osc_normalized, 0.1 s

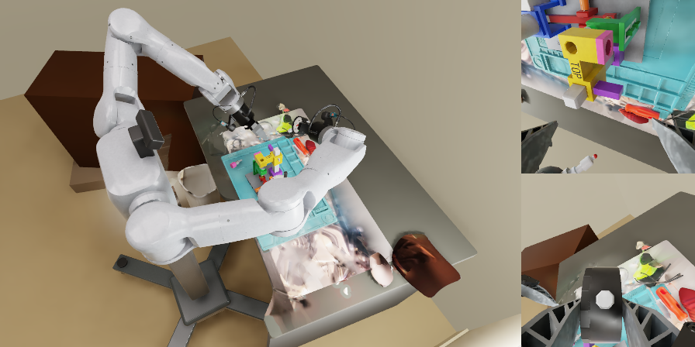R 558 67 281, 1 88 -48, 84 -27 -47, 29. L 437 152 217, 49 -36 -80, 3 92 -40, 82. Camera 68 -577 1118, 26 51 -82, 89 -45 0

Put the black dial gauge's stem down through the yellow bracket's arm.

[-0.063, 0.008, 0.043, -0.045, -0.031, 0.037, 0.70, -0.026, 0.016, -0.023, -0.051, 0.088, 0.042, -1.00]
